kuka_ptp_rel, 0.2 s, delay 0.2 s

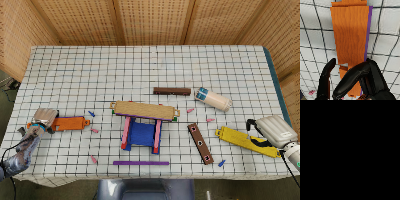R joints 20 -37 3 -102 -93 51 12, 330 -394 202, -9 49 -87, 98 20 1, 29, tips -22 99 110, -40 125 135, -40 85 90, -52 87 72, -66 87 59. L joints -34 -80 -10 -71 37 34 49, 408 439 21, -14 -17 -98, 99 4 -15, 71, tips 21 85 124, 38 143 139, 33 85 81, 45 87 64, 61 89 53. Camera 204 -32 850, 37 1 -93, 1 -100 -1

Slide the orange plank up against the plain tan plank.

R: GRIP(34.2)
L: GRIP(45.2)
L: SET_thumb({thumb_x -0.6, thumb_y 1.8, thumb_z -1.8})
L: SET_index({index_x 0.5, index_y -4.3, index_z 0.0})
